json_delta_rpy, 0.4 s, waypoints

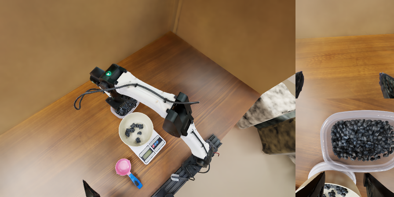R 428 -98 148, 6 3 -100, 20 -98 -1, 45. L 244 240 167, 99 -7 -11, -8 -100 -5, 96. Camera 144 -32 766, 33 -28 -90, -64 -77 0

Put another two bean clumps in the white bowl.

{"right": {"position": {"x": 6.5, "y": -17.6, "z": -19.7}, "rotation": {"roll": -0.4, "pitch": 1.9, "yaw": 0.7}, "grip": 0.47}}
